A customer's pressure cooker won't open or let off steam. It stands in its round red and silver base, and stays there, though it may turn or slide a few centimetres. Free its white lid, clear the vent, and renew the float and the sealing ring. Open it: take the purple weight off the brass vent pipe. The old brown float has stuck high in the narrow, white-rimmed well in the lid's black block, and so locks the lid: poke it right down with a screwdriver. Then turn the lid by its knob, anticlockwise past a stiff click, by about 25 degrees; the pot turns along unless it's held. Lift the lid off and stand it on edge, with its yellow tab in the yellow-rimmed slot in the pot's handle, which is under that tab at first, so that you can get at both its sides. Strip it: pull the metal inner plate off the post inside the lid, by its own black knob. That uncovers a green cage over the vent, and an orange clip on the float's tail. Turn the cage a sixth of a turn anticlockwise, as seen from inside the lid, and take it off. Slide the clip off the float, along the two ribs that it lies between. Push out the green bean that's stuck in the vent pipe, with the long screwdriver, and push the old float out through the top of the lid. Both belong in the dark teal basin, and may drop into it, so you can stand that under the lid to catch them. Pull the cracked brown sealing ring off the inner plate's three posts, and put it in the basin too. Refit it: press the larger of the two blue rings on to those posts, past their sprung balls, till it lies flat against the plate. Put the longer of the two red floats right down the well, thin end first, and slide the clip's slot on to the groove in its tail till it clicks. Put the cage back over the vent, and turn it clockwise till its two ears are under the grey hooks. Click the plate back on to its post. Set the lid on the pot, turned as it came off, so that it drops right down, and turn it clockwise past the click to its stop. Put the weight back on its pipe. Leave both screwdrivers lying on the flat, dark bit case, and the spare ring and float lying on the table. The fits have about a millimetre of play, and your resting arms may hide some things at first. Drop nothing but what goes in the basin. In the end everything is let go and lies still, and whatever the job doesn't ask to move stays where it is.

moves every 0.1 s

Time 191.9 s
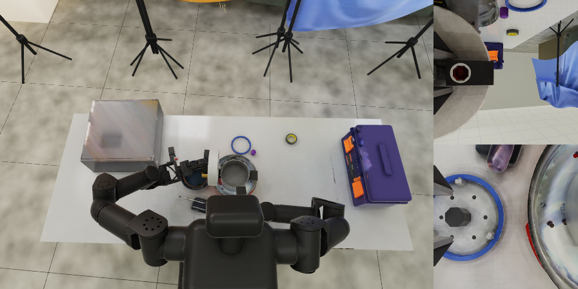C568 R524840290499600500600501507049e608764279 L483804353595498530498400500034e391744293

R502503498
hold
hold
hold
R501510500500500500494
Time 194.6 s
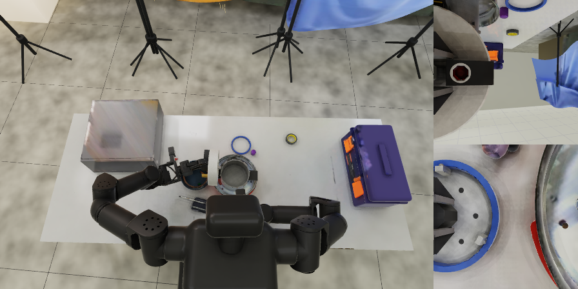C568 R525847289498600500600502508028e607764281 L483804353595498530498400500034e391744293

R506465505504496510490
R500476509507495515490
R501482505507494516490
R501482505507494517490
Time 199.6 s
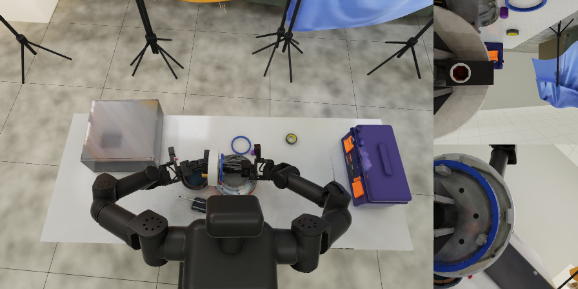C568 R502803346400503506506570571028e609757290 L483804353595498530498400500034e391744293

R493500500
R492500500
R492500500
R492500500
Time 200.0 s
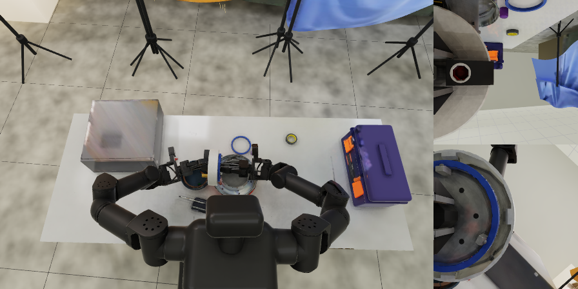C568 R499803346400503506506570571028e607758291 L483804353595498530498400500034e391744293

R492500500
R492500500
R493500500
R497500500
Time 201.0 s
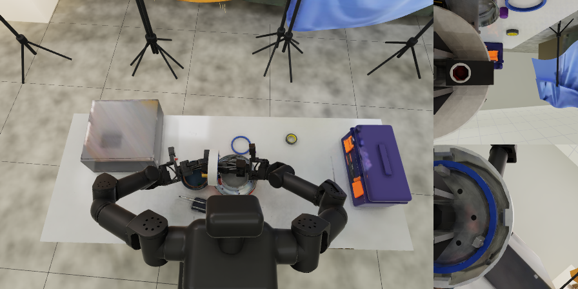C568 R496803347400502506506569572041e606759292 L483804353595498530498400500034e391744293

hold
hold
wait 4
R516502499501500499500
R531502499501500498500
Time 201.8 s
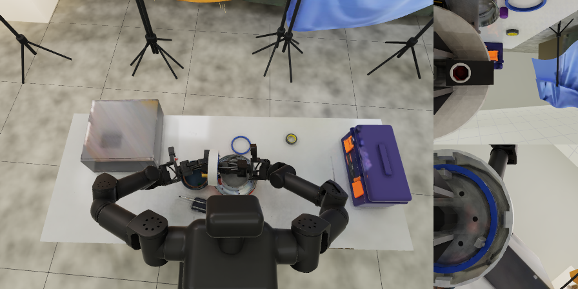C568 R499802346400503506506569572043e607757291 L483804353595498530498400500034e391744293

R532503500501500497500
R527506499506497494530
R527509499510495490530
R530510501511495488520
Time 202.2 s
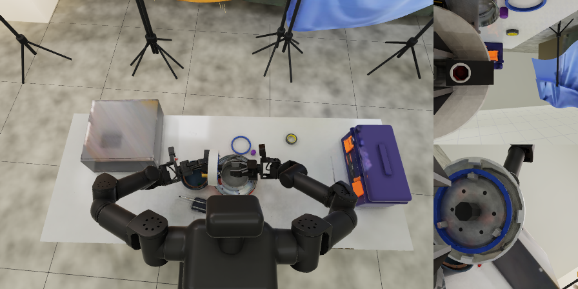C568 R511806345401514502510561579070e614752289 L483804353595498530498400500034e391744293

R529510500512495488506
R528511500511495488500
R528511500511495488500
R529510500512495488500
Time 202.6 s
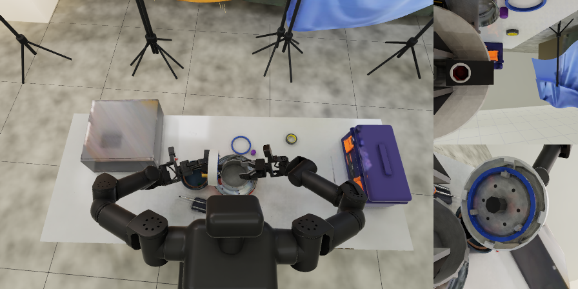C568 R523811345405532498513544589073e619746288 L483804353595498530498400500034e391744293

R529510500512495488500
R529510500511496487500
R528510500511496488500e510491490
R529511500511495488500e509492490
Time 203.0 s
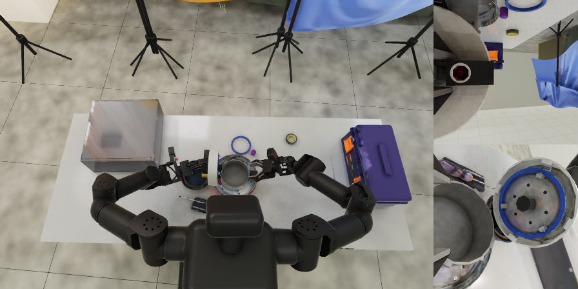C568 R535815344413549498513526596073e623742285 L483804353595498530498400500034e391744293

R529511500511495488500
R517505501507497493500
R514504501506498494500
R517506499507497492500
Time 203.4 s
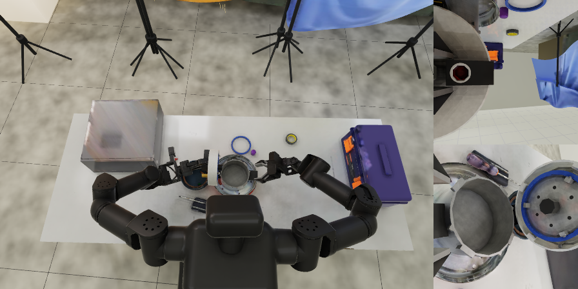C568 R542819344420560500510514599073e625739283 L483804353595498530498400500034e391744293

R519506499506497493500
R510503500504498496500
R508503500503499497500
R510503500504499496500
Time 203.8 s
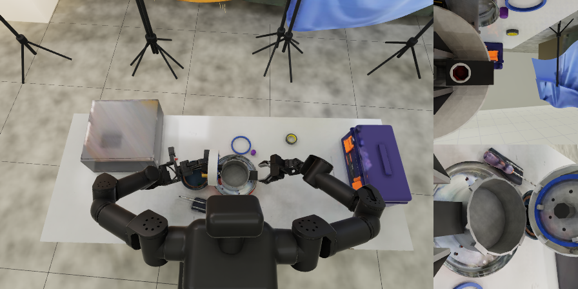C568 R547820344424565502508507599073e627737281 L483804353595498530498400500034e391744293

R511504500504499496500
R508503500503498497500
R507503500502499497500
R508503501502499496500
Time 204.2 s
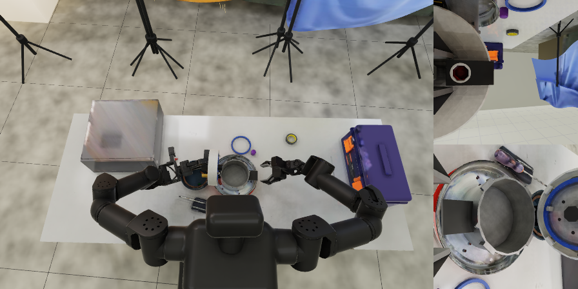C568 R550822343427569503506502600073e627736280 L483804353595498530498400500034e391744293

R509503500503499496500
R506501500502499498500
R503501500
hold
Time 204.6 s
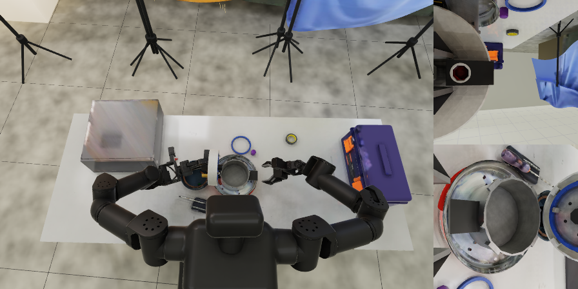C568 R552822343429570504505500600073e628735280 L483804353595498530498400500034e391744293

hold
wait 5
R494506500500500500494
R489512500500500500494
R488513499
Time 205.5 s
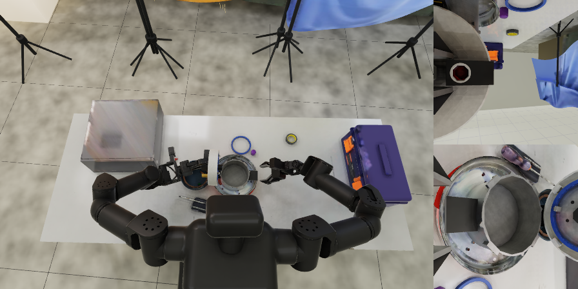C568 R549825344429570504505499600068e626737281 L483804353595498530498400500034e391744293

R491511499
R494507499
R495506499
R496507499
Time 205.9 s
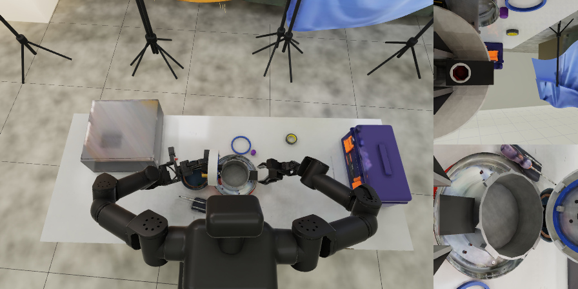C568 R547827344429570504505499600068e625739283 L483804353595498530498400500034e391744293

R495507499
R495507499
R495506500
R496505499
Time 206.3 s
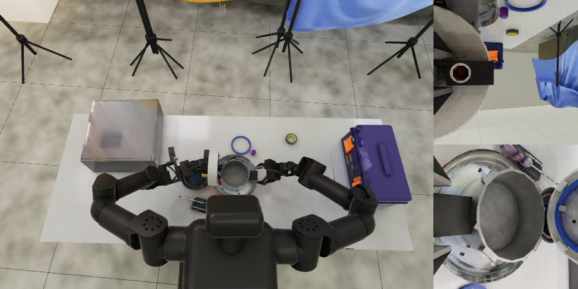C568 R545829344429570504505500600068e624741284 L483804353595498530498400500034e391744293

R498503499500500500460
R500502499500500500460
R500501500500501500460
R500501500500501500460
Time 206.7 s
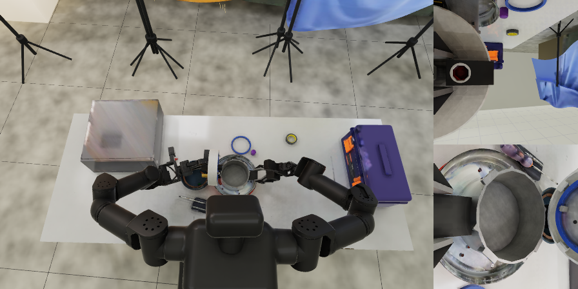C568 R544830344429570504505500600052e624741284 L483804353595498530498400500034e391744293

R500501500500500500460
R500501500500500500460
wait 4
L500487500
L501474500
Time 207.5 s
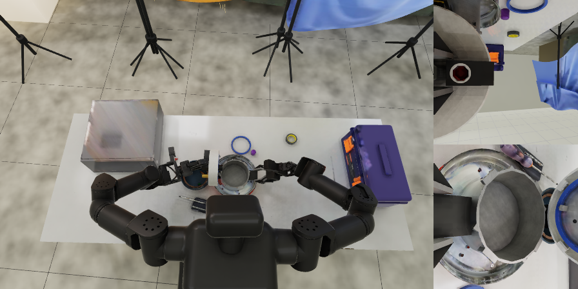C568 R544830344429570504505499600052e623741284 L483802352596500529499400500034e389742293

L503468501500499502490
L506468503500498505490
L511473503499497510490
L514478502498496514490
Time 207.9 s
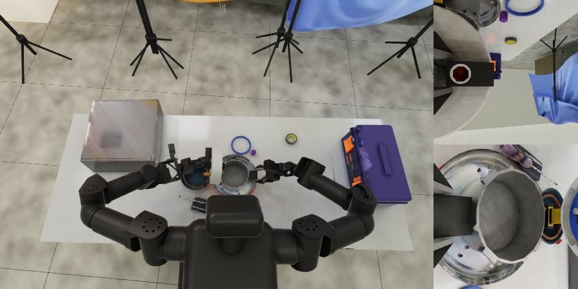C568 R544830344429570504505499600052e623741284 L485795352594511532511401503034e385736289

L517479501498496515490
L519477500498497515490
L519479501498497516490
L518482501499497516490
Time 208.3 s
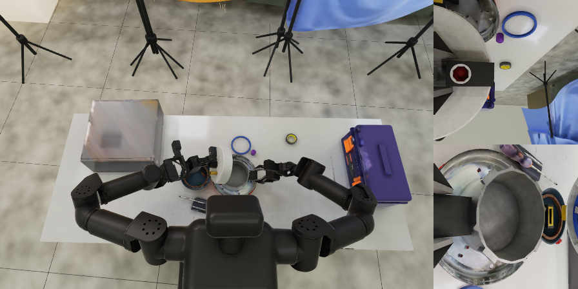C568 R544830344429570504505499600052e623741284 L491791352584541537540409510034e382732288

L516486500499497515490e503503505
L516490500498497516490e506506510
L516495500498496516490
L515497500498497515490
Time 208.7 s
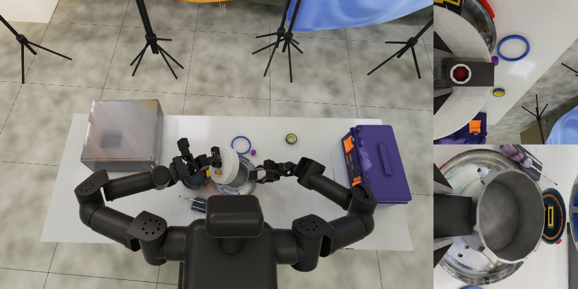C568 R544830344429570504505499600052e623741284 L495791352567563539562424517034e385734292

L514500500498497515490
L514503500498497516490
L515505499498497516490
L517505500498497516490
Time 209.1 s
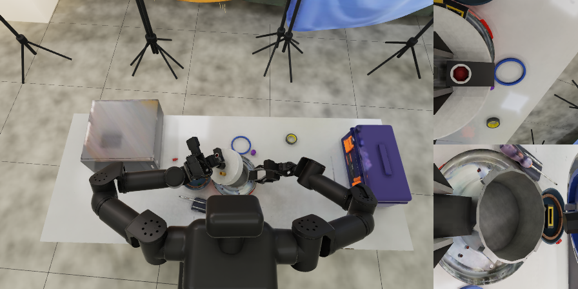C568 R544830344429570504505499600052e623741284 L499795352545580539579444524034e395738303

L518505500498497516490
L519505501498497517490e540515531
L520506502497497517490e545512531
L522506502497497516490
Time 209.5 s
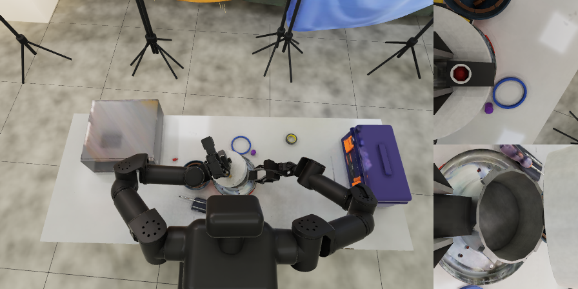C568 R544830344429570504505499600052e623741284 L505799351519591537590468531034e412743315

L523506503498497517490
L523507503497496517490
L521507503497497515490e553485526
L517506503498497513490e548472525
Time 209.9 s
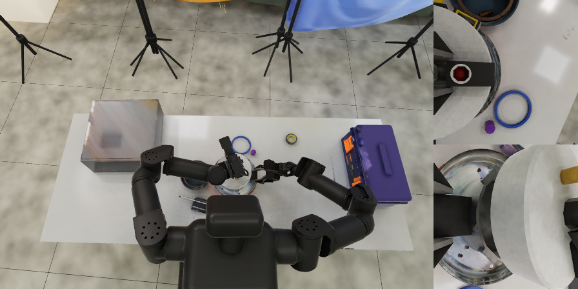C568 R544830344429570504505499600052e623741284 L513803350495595532593492537034e432741325

L511503505500498511490
L506504504501500506490
L503506502
L501506502e509486506
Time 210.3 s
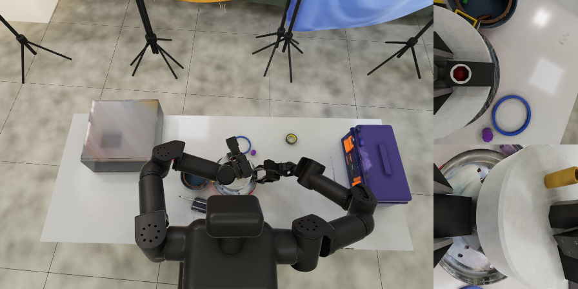C568 R544830344429570504505499600052e623741284 L515806350488594531593499538034e441736328

L502506501e511482507
L501502503502500501490
L502504502
L502505502500500501490
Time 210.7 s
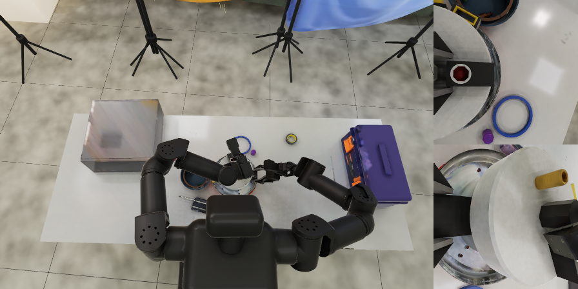C568 R544830344429570504505499600052e623741284 L515808351487594532593500538034e444733330

L501502501e507491503
Le506490503
L502496502
L502498502
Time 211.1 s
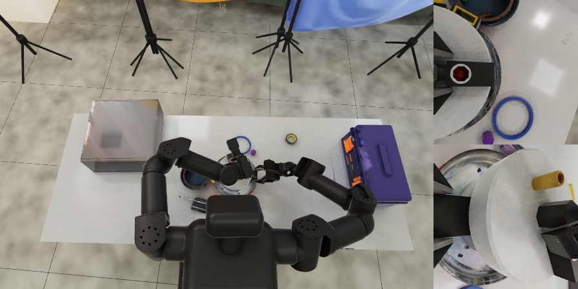C568 R544830344429570504505499600052e623741284 L515810351486594531593501538034e445731330

L502498501
L501498501
L501498501
L501498501
L501499501500499499490
L501501501
L501504501
L500505501e506493502
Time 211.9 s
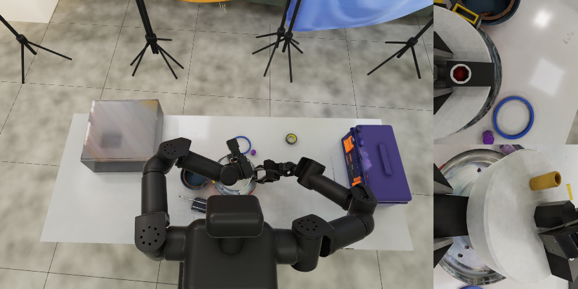C568 R544830344429570504505499600052e623741284 L515811351487594531592500539034e446731330

L500506501e507492503
L500504502
L500506501
L500507501
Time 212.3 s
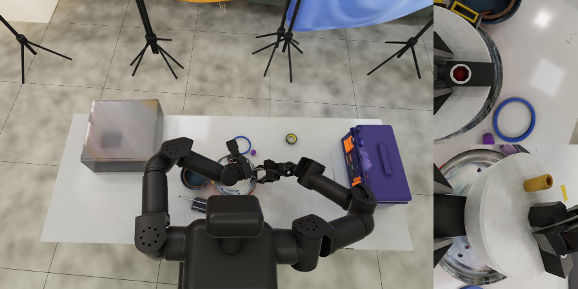C568 R544830344429570504505499600052e623741284 L515813351487594531592500539034e447730331

L501506500
L501503501
Le504497501
Le504497501
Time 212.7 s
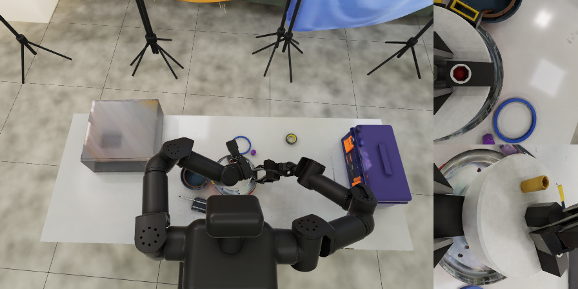C568 R544830344429570504505500600052e623741284 L515814351487594531592500539034e448730331

hold
hold
hold
L501500500500506500490
L502500500500512500490
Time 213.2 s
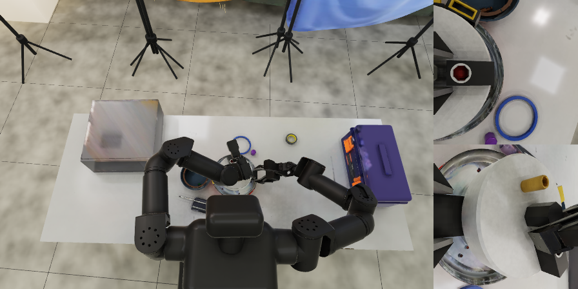C568 R544830344429570504505500600052e623741284 L516814351488594532594500534034e447728331

L503499500500515500490
L503499500500516500490
L503499500500516500490
L504500500500516500490
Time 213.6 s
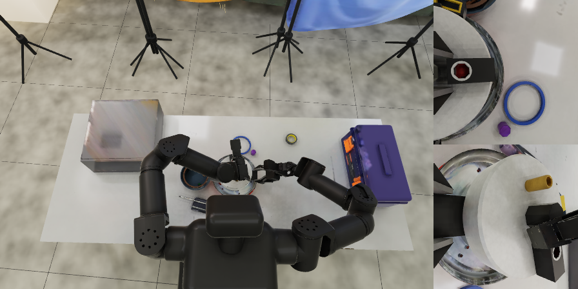C568 R544830344429570504505500600052e623741284 L516814351495594533599501512034e444725332

L504499500500516500490e489499499
L504499500500516500490e488501498
L504500500500515500490
L504500501500515500490
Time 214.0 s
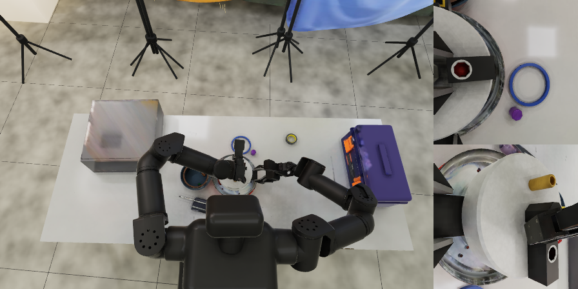C568 R544830344429570504505500600052e623741284 L518814351503594534599501488034e440724332

L502500501500509500490
Le495504499
Le496506499
hold
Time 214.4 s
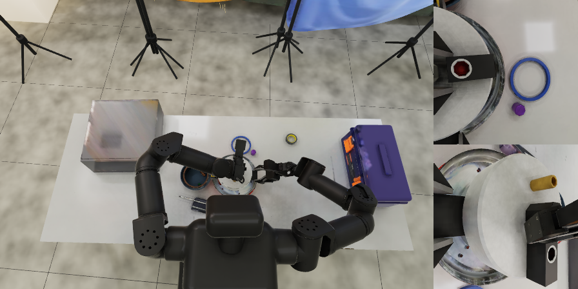C568 R544830344429570504505500600052e623741284 L518814351504594533599501483035e439723332

hold
hold
R501500500500500500521 L501499500500500499516
R501500500500500500521 L501499500500500499516
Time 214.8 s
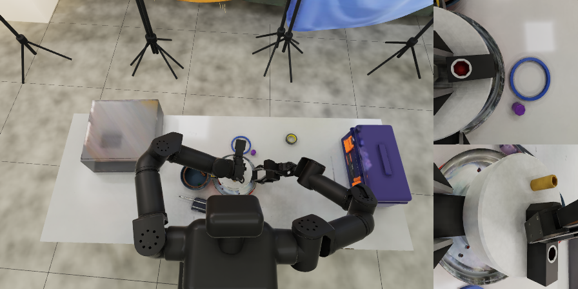C568 R544830344429570504505500600059e623741284 L518814351505594534599501483040e439723332

R500500500500500500518 L501500500500500499513
R499499500500500500505
hold
R498498499
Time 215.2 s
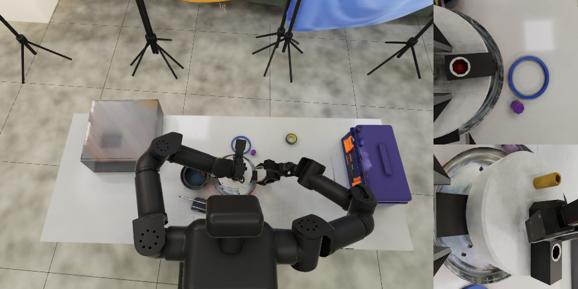C568 R545831344429571504506500600071e624741283 L519814351506594534599500483049e438723331

R498498499
R498498499
R498498499
R510485502500501499500 L496481499
R522472505499502498500 L493462498500501500500
R516476516499505495500 L483467497501502500500
R502487524499508493500 L472483493501503500500e465494491
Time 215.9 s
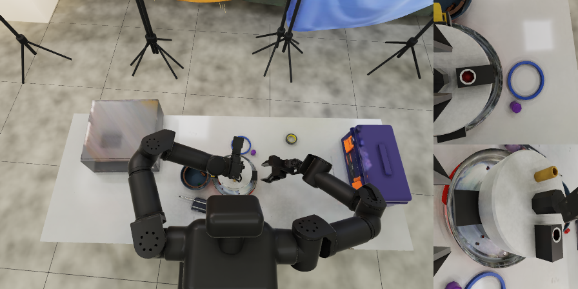C568 R552825347435575507513502599071e626736282 L513804350506594534598500481049e432718331

R493492521499507494500 L468493491500503500500e464499489
R493494521498507494500 L469495491500502499500
R494496522498508493500 L467495492500503500500
R493495523499508493500 L465495493
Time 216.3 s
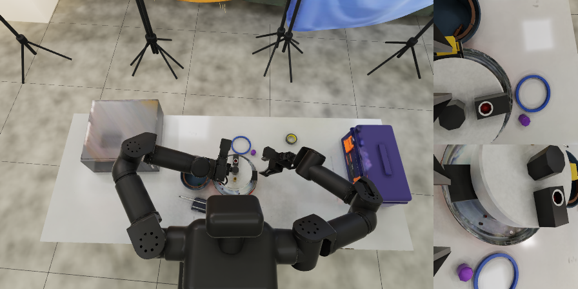C568 R551825355445583511526504597071e624737288 L500802346508594533597500478049e417716326

R492497523498508493476 L464495495500502500500
R492500523498508493476 L464495494501503500500e464498477
R493501524498508493484 L464495494e465499475
R495504524498508493500 L466496494500502500500
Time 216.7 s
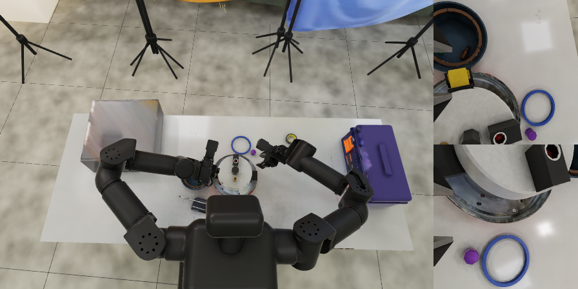C568 R550827364456589513538505592048e617739296 L485800344509594533597500474049e402714317

R494506524498508493500 L465496495
R494507523498509493500 L464495495500502501500
R494508523498509493500e474513518 L465495494
R495511523498508493500e471514518 L465495495500502500500e472501464
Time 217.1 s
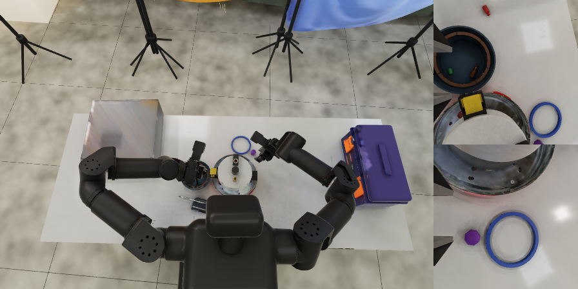C568 R550831373469594515551503586048e608743304 L471799342510594533596500470049e391712306

R494512520498508494500 L467496496e475503465
R495507513498505496500 L479496498
R495505512499504497500 L484497498501501500500
R497506513499504497500 L484497498
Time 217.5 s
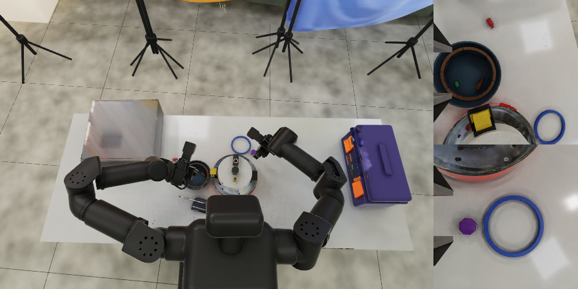C568 R549835378477596514558502582048e600746309 L462798341511594533595500469049e383713296

R496506511499504497500 L483498498500501500500
R497504510500503498500 L487498498
R497503508500502499500 L489498499
R498502507500502499500 L491498499
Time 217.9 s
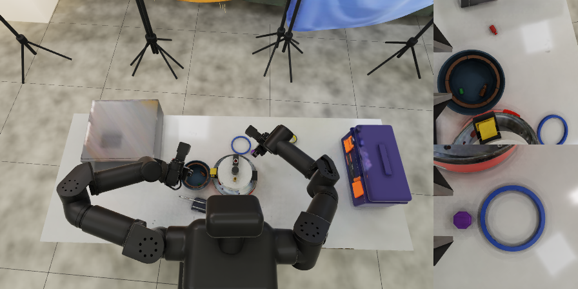C568 R549838381481597514561501579048e594747312 L457797340511594532595500468049e380713290

R497501507500502499500 L493498499
R497501506500502499500 L493499499500501500500
R497501507500502499500 L493499499
R498501506499501499500 L492499500
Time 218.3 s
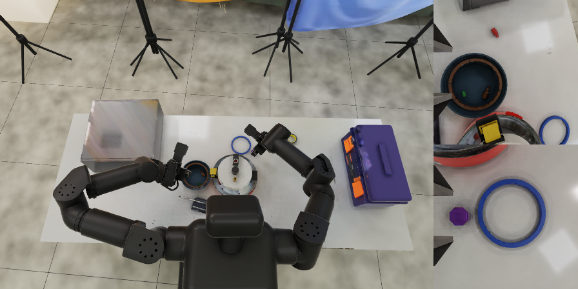C568 R548839383483598513564500577048e591748313 L454797339512594532594499467049e379713287

R498499505 L495499501
R498499503 L498499501
R498499501
R498499501
